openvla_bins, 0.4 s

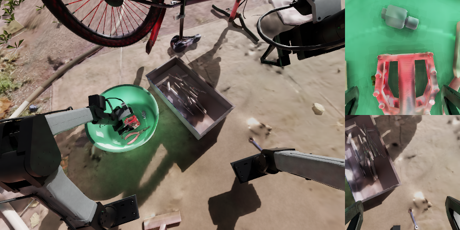R 292 -164 332, -8 -9 99, 95 -30 5, 98. L -250 36 708, 43 13 89, 52 77 -36, 98. Camera 687, -7 -38 -92

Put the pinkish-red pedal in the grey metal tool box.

128 128 128 128 128 128 255 131 129 134 128 128 128 255
